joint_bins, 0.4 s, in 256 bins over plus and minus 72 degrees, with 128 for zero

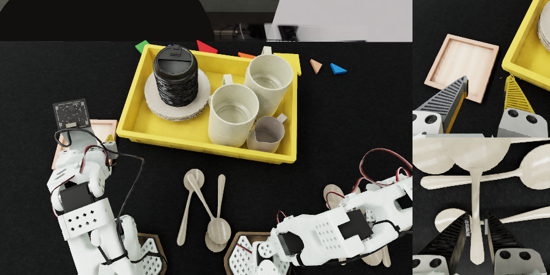R joints 70 7 9 71 -117, 59 -312 49, 2 -2 -100, -98 18 -3, 7. L joints -28 -67 49 61 -97, 166 170 137, 68 27 -68, 26 -96 -13, 31. Camera -14 -1 559, 42 -3 -91, -1 -100 3

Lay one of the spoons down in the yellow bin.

91 63 159 128 145 0 128 128 128 128 128 69
